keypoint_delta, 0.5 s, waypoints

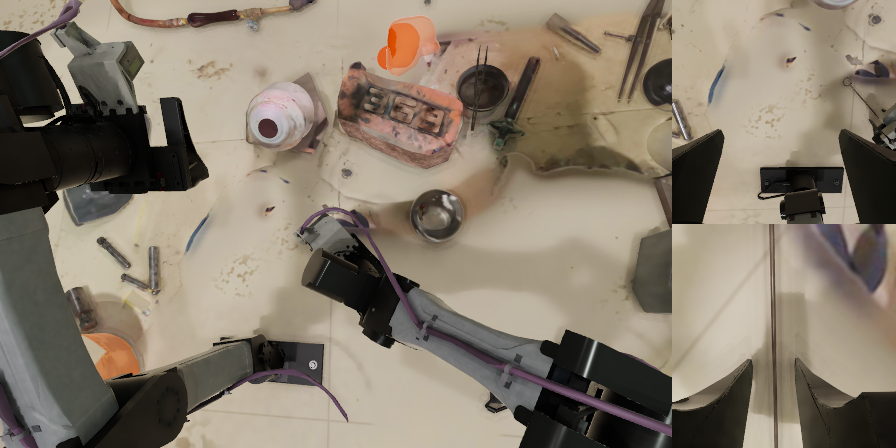R -110 714 71, -37 82 44, 75 -1 66, 31. L -314 425 181, 3 87 49, 100 0 -6, 87. Camera 732, -20 96 22, 98 21 0

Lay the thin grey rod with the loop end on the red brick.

R502519497535509513488509473 L500500500
